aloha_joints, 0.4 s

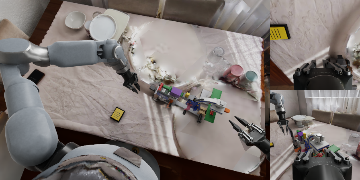R joints -22 0 -45 92 69 15 -51, 431 -334 236, 46 79 -39, 85 -52 -4, 32. L joints -3 -30 67 -97 145 -20 -52, 400 126 95, -9 -52 -85, 100 -5 -8, 20. Camera 100 -12 1011, 31 16 -94, 46 -89 0
[-0.051, -0.517, 1.162, -1.699, 2.531, -0.356, -0.904, 0.19, -0.384, -0.005, -0.785, 1.599, 1.208, 0.265, -0.896, 0.32]

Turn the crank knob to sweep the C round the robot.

[-0.066, -0.447, 1.191, -1.822, 2.564, -0.439, -0.925, 0.07, -0.416, -0.047, -0.820, 1.695, 1.317, 0.242, -0.802, 0.32]
